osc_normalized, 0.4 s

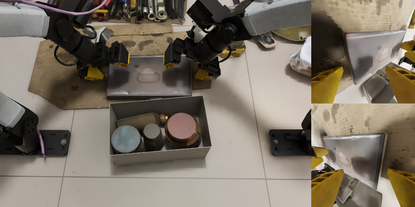R 201 -46 48, 0 53 -85, -3 -85 -53, 94. L 203 155 50, -1 -54 -84, 1 -84 54, 93. Camera -258 -6 707, 47 5 -88, 2 -100 -5

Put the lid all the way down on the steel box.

[0.039, 0.078, -0.011, -0.004, 0.003, -0.002, -1.00, 0.020, -0.099, -0.025, 0.015, 0.004, -0.016, -1.00]
